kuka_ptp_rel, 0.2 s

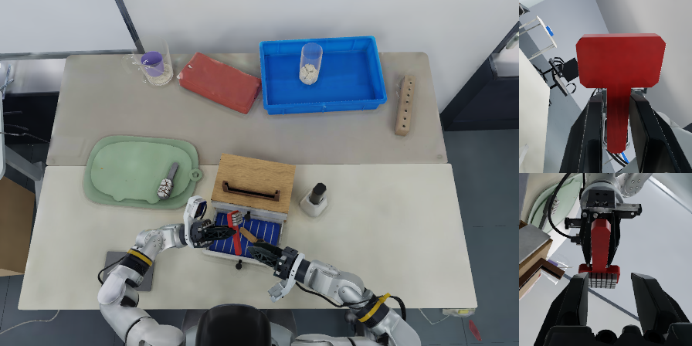R joints -9 -73 13 -43 -54 -22 -1, 218 -26 189, 43 90 -12, -43 32 84, 31. L joints -40 50 -43 13 -107 42 -63, 259 25 181, 2 -94 33, -42 30 86, 16. Camera 56 -44 1085, 35 1 -94, 1 -100 -1

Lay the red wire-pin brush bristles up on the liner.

R: PTP_REL {A1 0.00, A2 0.04, A3 -0.09, A4 0.00, A5 0.00, A6 -0.17, A7 0.11}
R: GRIP(31.8)
L: PTP_REL {A1 0.17, A2 0.11, A3 0.26, A4 -0.47, A5 -0.04, A6 -0.26, A7 0.59}
L: GRIP(0.0)
